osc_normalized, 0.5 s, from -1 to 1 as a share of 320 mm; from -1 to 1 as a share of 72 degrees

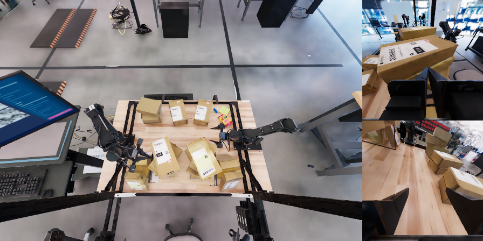R 34 -211 95, 27 86 -44, 94 -15 30, 80. L -171 187 292, -13 -92 -36, -99 14 -2, 0. Camera -302 8 1051, 43 1 -90, 0 -100 -1

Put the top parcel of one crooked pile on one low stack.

[0.000, 0.000, 0.000, 0.000, 0.000, 0.000, -1.00, 0.040, -0.124, -0.006, -0.001, 0.000, 0.002, 1.00]
